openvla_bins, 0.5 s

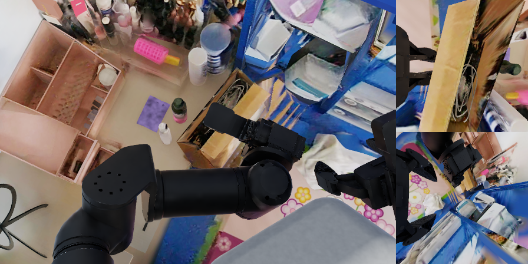R 257 34 919, -24 -29 93, 91 -39 11, 92. L 117 21 1130, -8 0 100, 43 -90 4, 19. Camera 1138, 0 -22 -97

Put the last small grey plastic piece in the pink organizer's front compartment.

128 128 128 128 128 128 255 126 126 139 129 128 128 56
